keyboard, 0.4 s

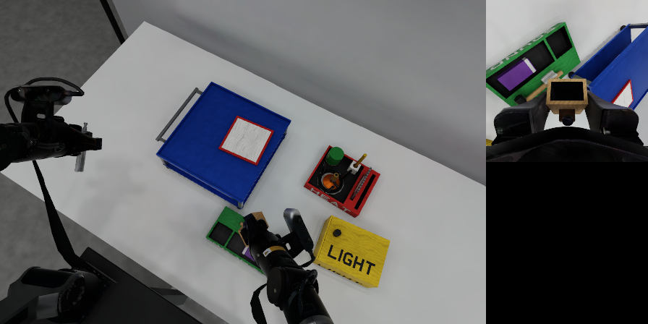R 27 707 130, -24 82 53, -42 -58 70, 44. L -307 535 282, 10 86 51, -99 3 14, 7. Camera 835, 0 92 39, 100 0 0

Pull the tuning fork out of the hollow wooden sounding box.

R> a16 f7 s3 k8 e9 j10 x44 L> x7
